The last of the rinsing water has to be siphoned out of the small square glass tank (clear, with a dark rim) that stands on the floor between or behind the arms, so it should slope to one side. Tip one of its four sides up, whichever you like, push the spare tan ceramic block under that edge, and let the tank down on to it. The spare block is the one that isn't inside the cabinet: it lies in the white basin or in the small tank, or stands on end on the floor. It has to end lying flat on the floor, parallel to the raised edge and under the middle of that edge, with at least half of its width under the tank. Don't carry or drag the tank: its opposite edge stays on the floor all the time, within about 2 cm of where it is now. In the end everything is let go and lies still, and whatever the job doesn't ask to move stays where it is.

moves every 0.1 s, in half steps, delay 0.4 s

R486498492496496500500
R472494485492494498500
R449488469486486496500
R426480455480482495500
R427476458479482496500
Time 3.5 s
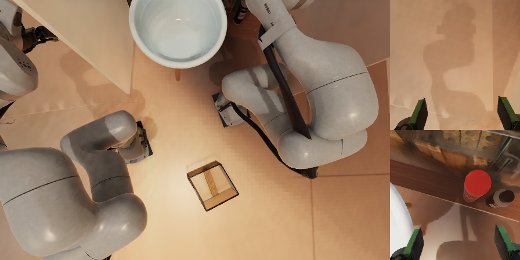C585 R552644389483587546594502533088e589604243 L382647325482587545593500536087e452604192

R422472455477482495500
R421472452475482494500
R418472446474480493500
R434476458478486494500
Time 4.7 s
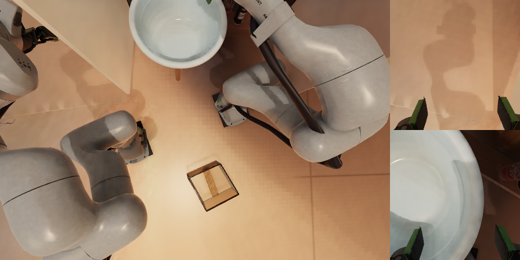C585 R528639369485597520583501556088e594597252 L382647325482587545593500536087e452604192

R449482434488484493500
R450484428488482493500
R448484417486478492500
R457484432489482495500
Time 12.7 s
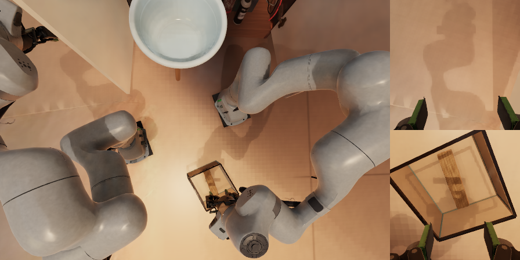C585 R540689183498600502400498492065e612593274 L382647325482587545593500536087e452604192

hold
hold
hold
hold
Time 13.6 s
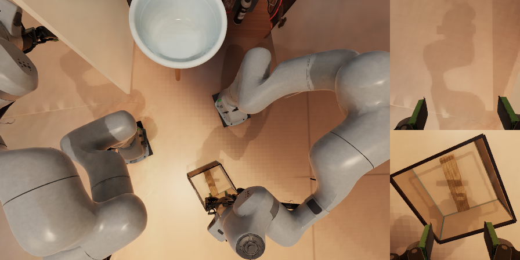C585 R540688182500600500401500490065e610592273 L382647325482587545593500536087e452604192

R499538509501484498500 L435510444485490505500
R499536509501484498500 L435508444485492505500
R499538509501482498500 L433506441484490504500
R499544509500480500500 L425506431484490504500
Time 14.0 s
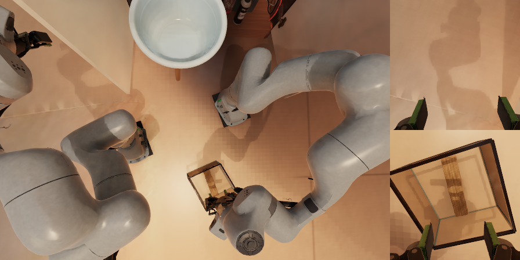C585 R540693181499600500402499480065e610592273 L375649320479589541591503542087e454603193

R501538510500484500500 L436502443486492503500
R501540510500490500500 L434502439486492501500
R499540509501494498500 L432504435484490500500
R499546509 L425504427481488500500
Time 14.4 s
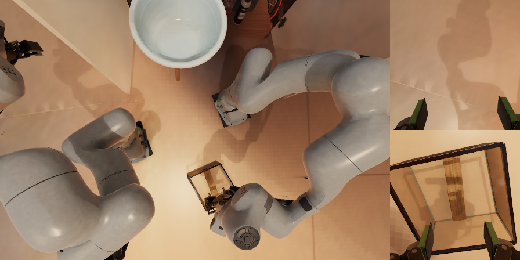C585 R540698181499600500404499471065e608592271 L366651312475590535588507547087e458602196

R497538510501496498500 L437502438486492501500
R497538510 L435502437484492500500
R499540509 L433504433484492500500
R499546509 L426504425482490499500
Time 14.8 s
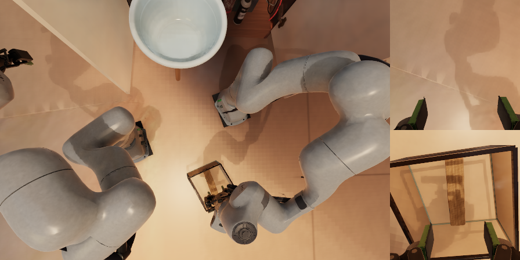C585 R540704181499600500406499465065e607592270 L358652304473592529586510551087e459601199

R499538509 L440502438485492498500
R498538511 L439502435485492498492
R498540511 L435504430485492498492
R498544511 L428504421484490495492
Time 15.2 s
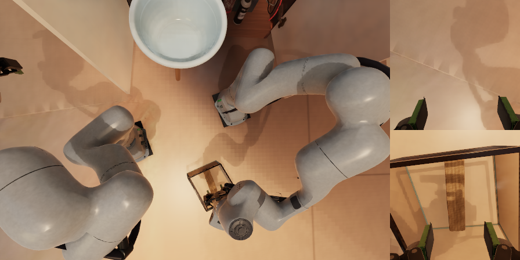C585 R540710181500600500407500464065e605593267 L348654294471593521582513555087e459597203

R497538512 L442502434486492496500
R495540511 L441502431486492496492
R495540511 L439502428486492496492
R494546510 L433504417486492496492
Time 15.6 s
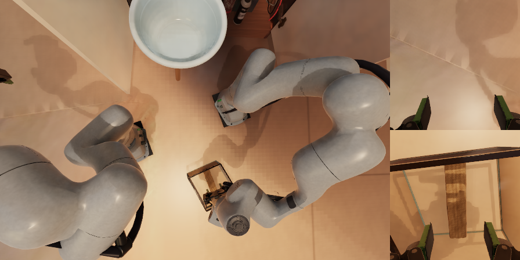C585 R540714181500600500407500464065e605593265 L341655287471594516580514558080e458594207

R493538512 L444502431487494494500
R492540514 L446502427487494494492
R490544513 L443502424487494494492
R490550513 L438502413487492494492
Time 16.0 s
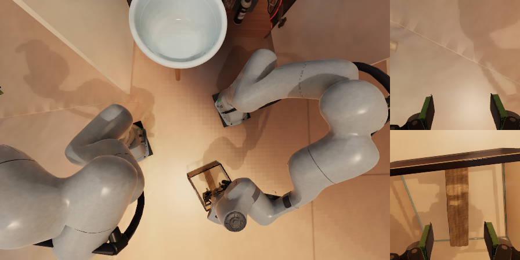C585 R541719181501600500407501464065e604594262 L333656278473596511578515561072e455590210

R486542515503500507500 L449502427489494495500
R483544516502500508500 L451502423487494494491
R482544515504500509500 L455500424487496494491
R482546515504500509500 L457500425487496494492
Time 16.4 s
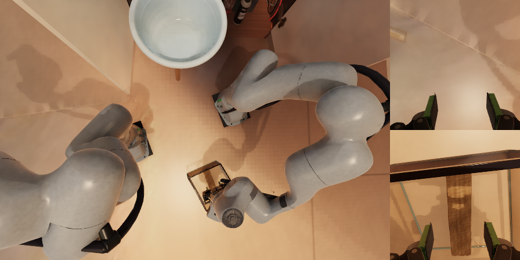C585 R542724180503600499407502464065e602595260 L326658269475596507575515564064e451587214

R482544515505498510500 L463500431490496494500
R480542514505498510500 L469498439491496495500
R478538513504498509500 L474498447490498497500
R479534511504500509500 L479496454490498497500
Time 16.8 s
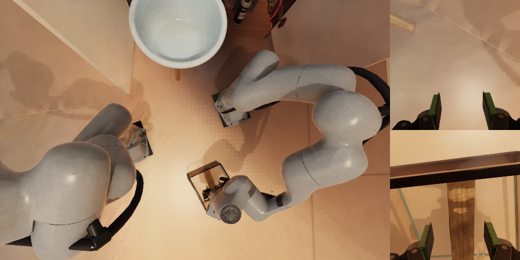C585 R543729181504600498407503464065e602597257 L319659258477597503573515566054e447585217

R480530509505500508500 L483496459492498498500
R480526509505500508500 L483496462492500498500
R481522507505498508500 L487496467492500498500
R482524506504498509500 L491494473492500498500
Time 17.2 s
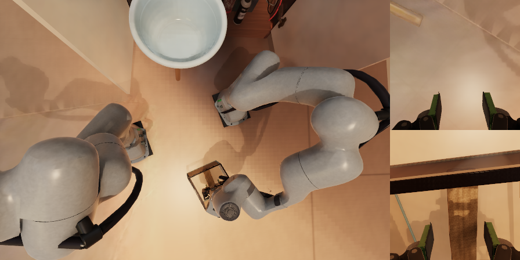C585 R542733181503600498407502464065e602598256 L316660252478598501572515568055e445583218

R484528504504498509500 L493494477494502499500
R484532504504500509500 L494494480494502499500
R481530505504500509500 L495494481494502499500
R479524504504498509500 L495494481494502499500
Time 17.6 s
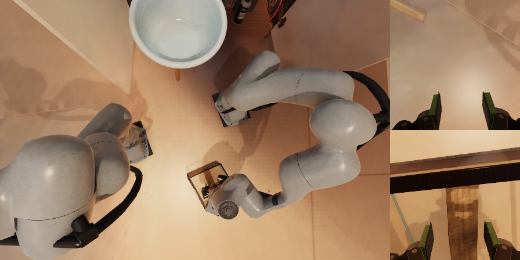C585 R542735182503600498407503464065e602599254 L314660249479598500571515569055e443583219

R479518504504498509500 L495494485
R482516503505498508500 L496496491
R482514503505498508500 L499500495
R482514503505500508500
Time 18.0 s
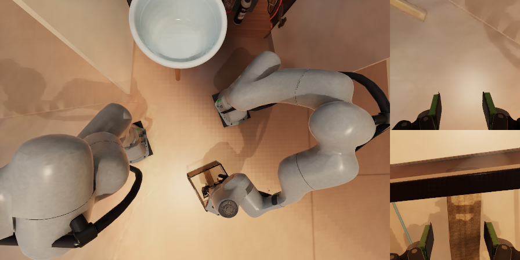C585 R542736182503600498407502464065e602600253 L314660248480598499571515568055e443582220

R484514504503500507500
R489512503504500505500
R493508503
R500502500
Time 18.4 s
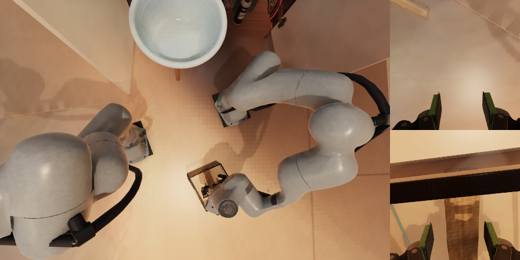C585 R542737182502600499407502464065e602601253 L313659247480598498572516568055e442582220

R504498500
R507494500
R506494501
R505494503
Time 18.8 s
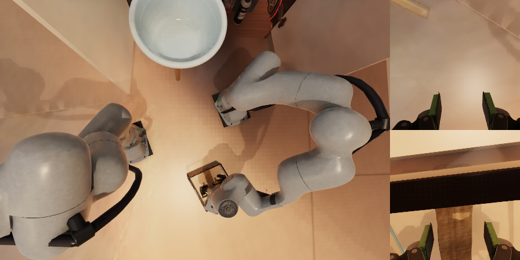C585 R539739182499600500407499464065e605604251 L313659247480598497572516568055e442582220

R503494502
R503494502
R503494502
R506496501
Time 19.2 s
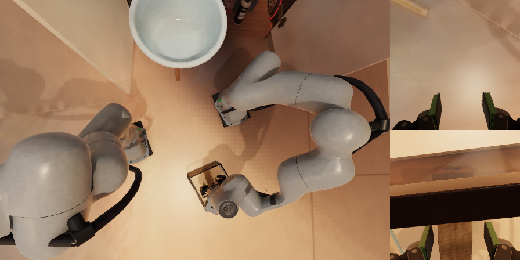C585 R539739182499600501407499463065e605604251 L313659247480598497572516568055e442582220

R506496501
R506496501
R506496501
R506498501
R505498503
R501500505
R500502507
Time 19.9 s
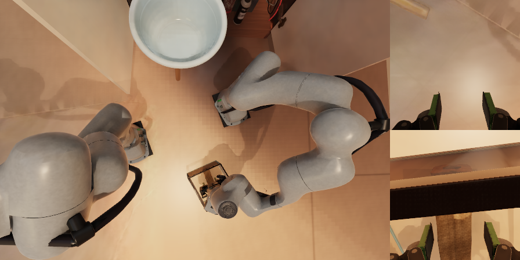C585 R539739182499600501407500464065e605604251 L313659247480598497572516568055e442582220

R499502506
R500502504
hold
hold
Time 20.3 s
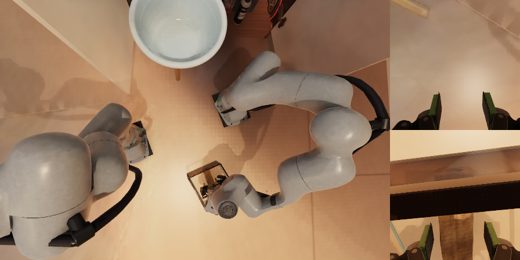C585 R540738182500600500407500464065e604603251 L313659247480598497572516568055e442582220

hold
R500500500499500502460
R498500499499500502460
R498500499499500502460
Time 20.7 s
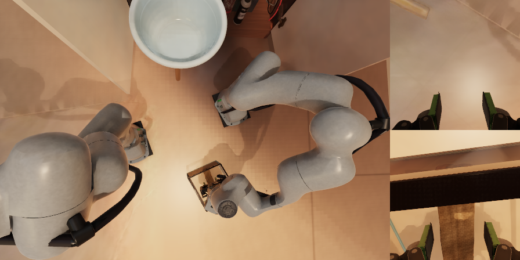C585 R540739182500600501407501464065e604603251 L313659247480598497572516568055e442582220

R497498498499500502460
R497498498499500502462
R497498498499500502462
R497498498499500502462
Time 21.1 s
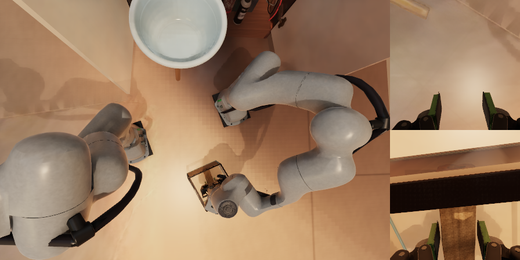C585 R540739183500600501407501464044e604603251 L313659247480598497572516568055e442582220

hold
hold
hold
hold
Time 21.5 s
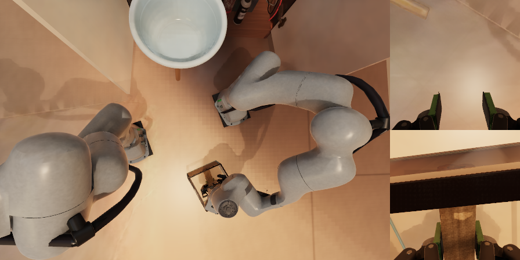C585 R540739183500600500407500464038e605603251 L313659247480598498572516567055e442582220

R501490498 L500502484499498497500
R500482500 L502502466500496493500
R500474500 L509506440498494487500
R501470503 L510506417499492483500
R503474507 L508502421500492484500
R504468509 L509502416500492484500
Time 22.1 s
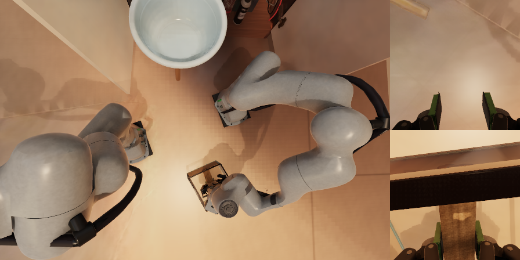C585 R540738182499600500407499464038e605603252 L314660245481598498572516568055e443582220

R503460511 L511502416500492481500
R503452511 L513504412501492479500
R503460511 L506502431499492483500
R505460510 L506502431501492482500
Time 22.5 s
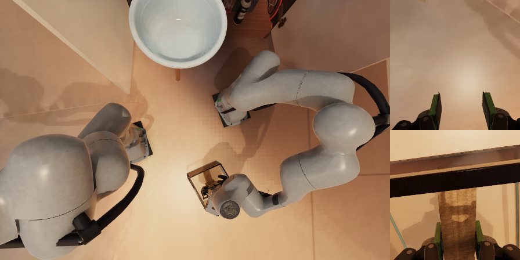C585 R540735181498600498407498464038e605601254 L316661235487599497570511570055e443583219

R504458512505498496490 L511504427500492481500
R503454511505498496490 L516506416501492479500
R504462509 L508504432501492482500
R504460509 L512504430502492485500
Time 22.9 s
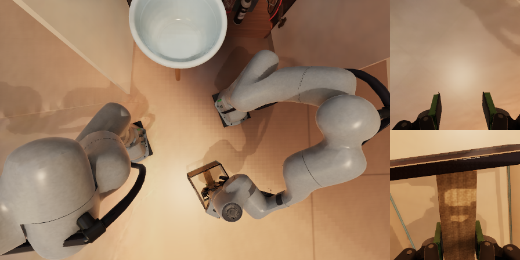C585 R539728182498600498407498464038e605598258 L321662222495600499568504573055e444583218

R504458509 L516502430503490483500
R502452508 L523504423503490483500
R502460508 L515500437504492486500
R503458507 L519500434506492487500
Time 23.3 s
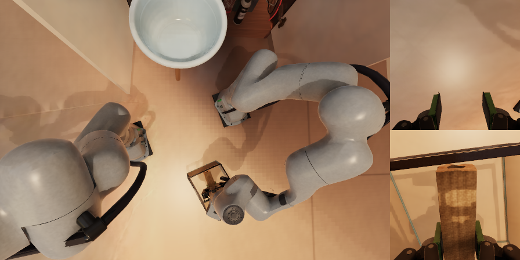C585 R539723182499600498407498464038e604596261 L325664212501600500566499575055e443583218

R502456508 L524500433506490487500
R502452508 L531502425506490487500
R501460505 L522498441505492489500
R501456505 L527498439505492489500
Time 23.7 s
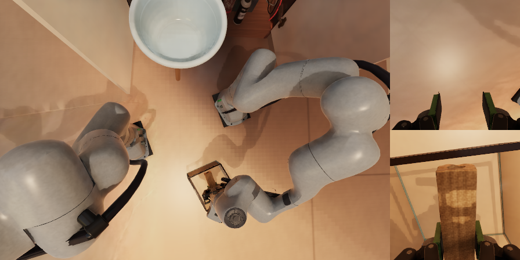C585 R539718182500600498407499464038e604593264 L330665201506600503563494578055e443583217

R501450505 L531498437505490489500
R500442504504496500490 L539498428505490489500
R502450501 L529496440502490492500
R503448495504492500490 L536496437504490493500
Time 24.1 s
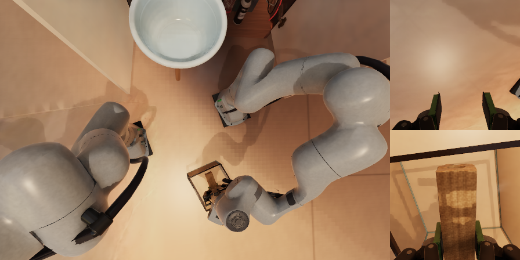C585 R539712183500600498407499464038e604592268 L336667191510599507560489580055e444584217

R503446490504488500490 L541496436504490493500
R504438486504486500490 L550496430504490493500
R503444483503486499490 L538494441501492494500
R506456478503480499490 L541494441500494496500
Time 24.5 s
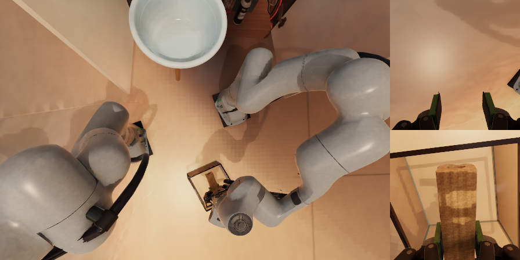C585 R539706184500600498407499463038e605590271 L343668183512599511556485582055e446584216

R506468475503474499490 L546494439500494496500
R506476471504468500490 L557494434502492497500
R507480474503472499490 L546492444502492497500
R507484469503468499490 L550490444503492499500
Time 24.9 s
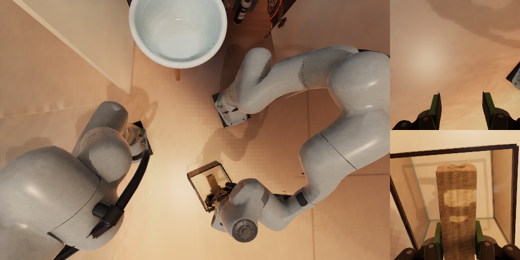C585 R540700182499600498409499459038e604589274 L351670173513598515551481584055e448585216

R503488464503466499490 L555490444502492501500
R502488459504462500490 L562490440502492501500
R497488463502468501490 L550490453502494501500
R498486461502468501490 L553490455502494504500
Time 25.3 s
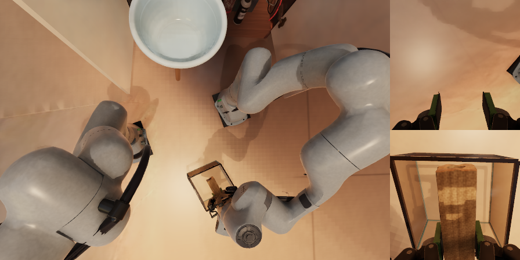C585 R542698180500600499414499449038e602588273 L360672165514598517547478585055e450586217

R499486460502464501490 L557490453502492504500
R501488456502460501490 L567490447502492504500
R499488460499468502490 L554488458501492503500
R499488460499468502490 L556490457500492504500
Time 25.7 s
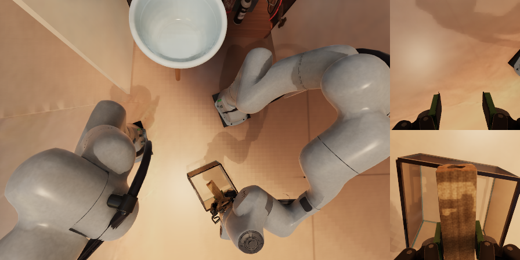C585 R544699177500600500421500438038e600588272 L368673159513597519544477587055e453587217

R499488460501466503490 L561490457500492504500
R503488457502460501490 L570492454501492503500
R499488462502468501490 L556490461501494503500
R499488462502468501490 L560490464500494504500
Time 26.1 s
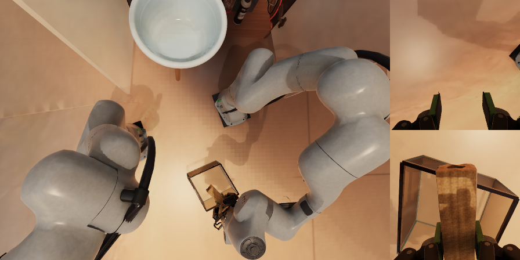C585 R545699172500600500431500428038e598588270 L378674152512597521541476588055e458588217

R499488462501464503490 L565490462498492503500
R503490460501460503490 L576492460498492503500
R500490465502468501490 L560490466500494504500
R501490463502468501490 L564490468500494504500
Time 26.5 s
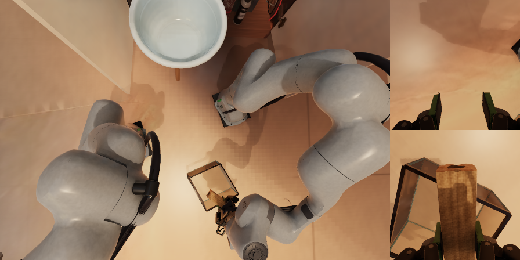C585 R547699168500600499442500418038e597588268 L388675147510597522538476590055e463590219

R501490461501466503490 L567490466498492503500
R503490460502462504490 L578492463496492502500
R500490465502468504490 L563490470496492502500
R500492465502468504490 L566490472498492503500
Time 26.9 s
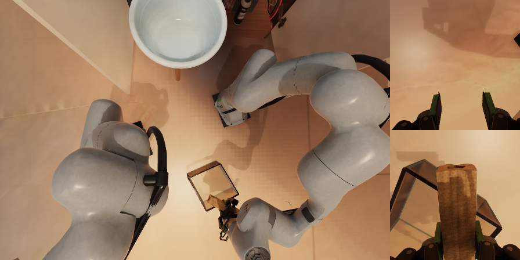C585 R549700164500600499456499410038e596589265 L400676142508597522535477591055e468592221

R500494465502464504490 L570490473496492502500
R502496462504460505490 L581492470496492502500
R499496467504468505490 L567490475496494502500
R497496466504468505490 L570490477496494502500
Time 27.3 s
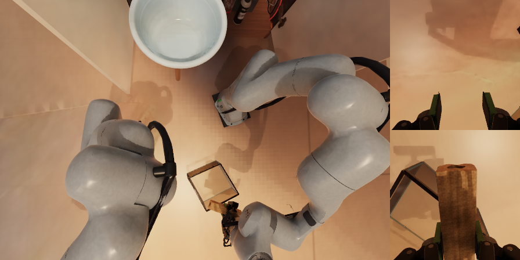C585 R551700160501600498467498405038e595589264 L410677139506598521531478592055e472594223

R498498464506466506490 L573490479495494501500
R499500462506462506490 L583492478495492501500
R496502467506468506490 L567490482496494502500
R496504467508468507490 L570492484496492502500
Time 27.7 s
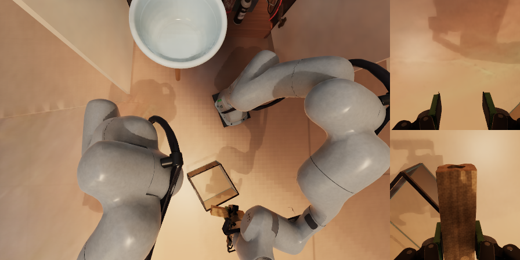C585 R553699156501600497483498401038e594590262 L423679136505598520528479594055e476596227

R495506466506466509490 L576492483495492501500
R498508461508462510490 L588492483494492499500
R495510466508468510490 L569490486495494501500
R496510465508468510490 L571490487495494501500
